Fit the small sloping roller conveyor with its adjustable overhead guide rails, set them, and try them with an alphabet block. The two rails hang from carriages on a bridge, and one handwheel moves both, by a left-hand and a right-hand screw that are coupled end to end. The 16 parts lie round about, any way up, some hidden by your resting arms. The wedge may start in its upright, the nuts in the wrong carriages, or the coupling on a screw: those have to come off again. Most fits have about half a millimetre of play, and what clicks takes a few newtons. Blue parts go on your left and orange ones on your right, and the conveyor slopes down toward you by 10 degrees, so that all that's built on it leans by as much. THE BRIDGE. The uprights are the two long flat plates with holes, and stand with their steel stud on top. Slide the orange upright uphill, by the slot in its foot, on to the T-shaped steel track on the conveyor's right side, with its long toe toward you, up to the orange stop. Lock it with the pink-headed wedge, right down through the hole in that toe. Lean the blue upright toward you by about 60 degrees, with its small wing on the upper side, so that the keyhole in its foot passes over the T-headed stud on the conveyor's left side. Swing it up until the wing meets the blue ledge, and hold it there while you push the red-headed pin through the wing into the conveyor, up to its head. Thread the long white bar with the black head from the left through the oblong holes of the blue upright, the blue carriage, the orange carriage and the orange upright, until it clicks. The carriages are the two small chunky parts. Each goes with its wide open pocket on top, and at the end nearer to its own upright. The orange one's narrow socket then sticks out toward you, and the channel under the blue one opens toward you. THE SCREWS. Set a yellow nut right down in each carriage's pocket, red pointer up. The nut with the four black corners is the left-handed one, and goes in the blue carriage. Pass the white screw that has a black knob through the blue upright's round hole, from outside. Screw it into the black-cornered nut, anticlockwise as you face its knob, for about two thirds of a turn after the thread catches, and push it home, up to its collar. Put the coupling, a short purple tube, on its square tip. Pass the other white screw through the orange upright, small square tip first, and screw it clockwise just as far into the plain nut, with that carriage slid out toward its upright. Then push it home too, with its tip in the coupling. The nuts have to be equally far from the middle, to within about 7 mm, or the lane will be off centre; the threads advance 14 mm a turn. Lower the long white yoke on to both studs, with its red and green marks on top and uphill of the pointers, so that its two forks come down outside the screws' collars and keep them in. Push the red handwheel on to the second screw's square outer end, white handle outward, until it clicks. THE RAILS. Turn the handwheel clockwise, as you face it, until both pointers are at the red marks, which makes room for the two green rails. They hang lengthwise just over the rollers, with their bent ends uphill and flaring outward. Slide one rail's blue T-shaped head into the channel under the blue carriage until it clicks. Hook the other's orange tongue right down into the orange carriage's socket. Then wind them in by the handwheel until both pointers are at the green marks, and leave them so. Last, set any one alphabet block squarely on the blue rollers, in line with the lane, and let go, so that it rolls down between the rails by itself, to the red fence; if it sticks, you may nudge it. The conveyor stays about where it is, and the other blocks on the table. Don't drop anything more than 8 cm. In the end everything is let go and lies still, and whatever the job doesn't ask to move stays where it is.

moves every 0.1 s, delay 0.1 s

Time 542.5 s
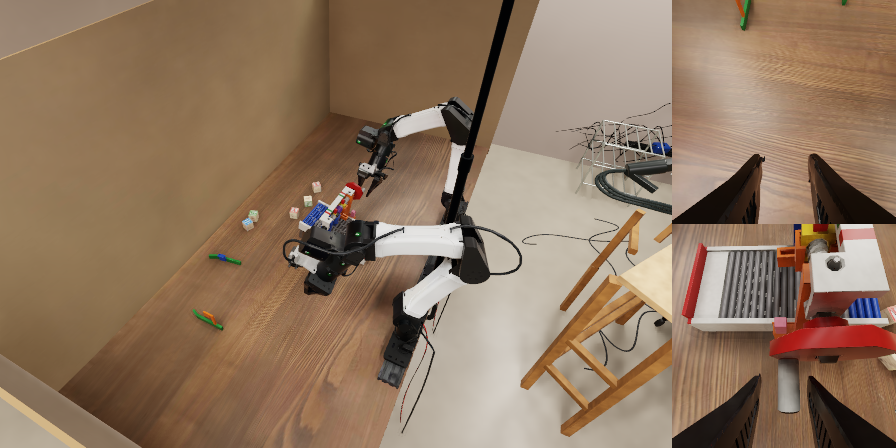C546 R522729515458576450414486550033 L481710401452586519533498594032

R498494499501501502492
R498493500
R498493500
R498493500
R498493500
R498494500502500502493
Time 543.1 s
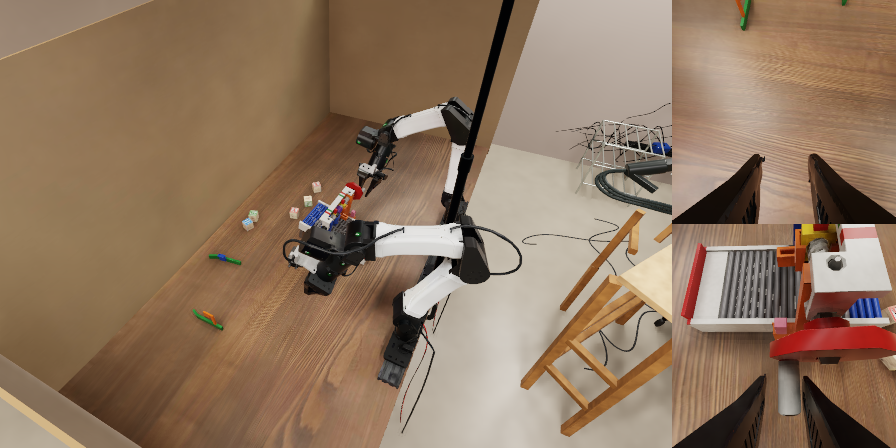C546 R521728515458576450415485550027 L481710401452586519533498594032

R498495499501500501493
R499498499
hold
hold
hold
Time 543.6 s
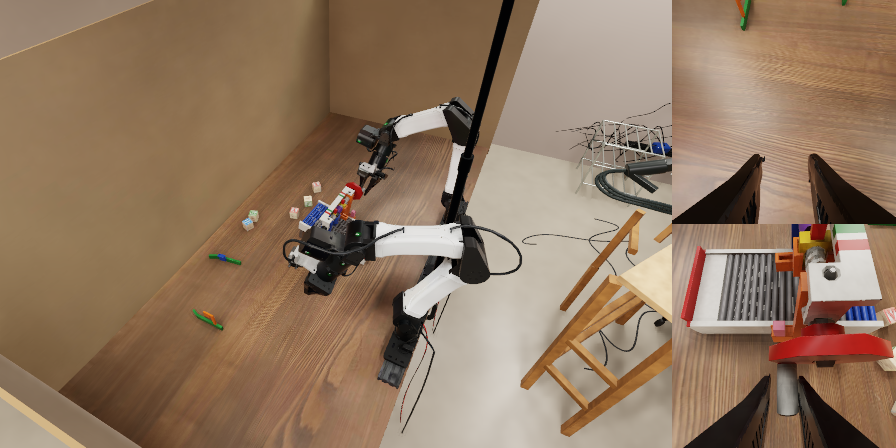C546 R521728514457576451415484550021 L481710401452586519533498594032

R499499501501500500480
R499499501501500500480
R499499501500500500487
R499499501500500501488
R499499500500500501488
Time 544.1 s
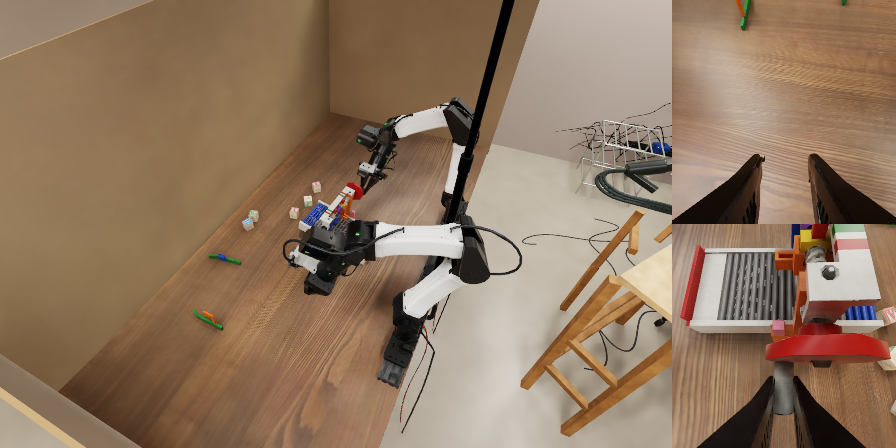C546 R521727515457576451415484550014 L481710401452586519533498594032

hold
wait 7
R499487500501500502490
R499474501502500504490
R497470502502500503490
R493472504502500503490
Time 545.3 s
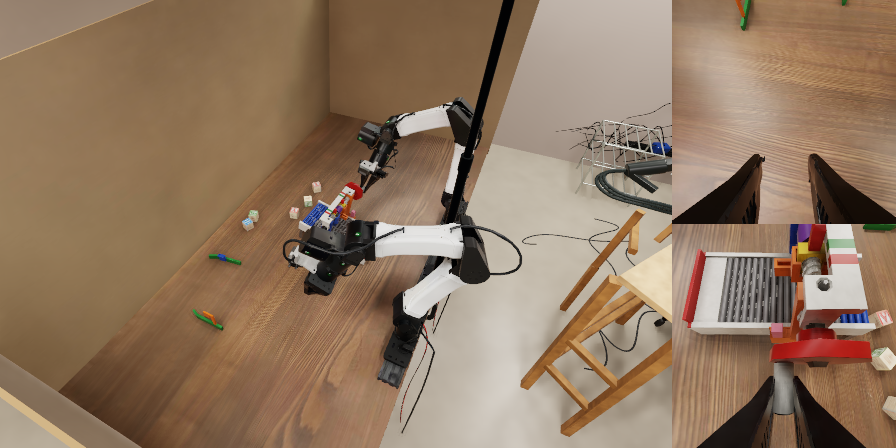C546 R521721515454576453416480550014 L481710401452586519533498594032

R491482506500500500490
R490488505
R485487507497499500490
R482487509497499501490
R479489511498499503490
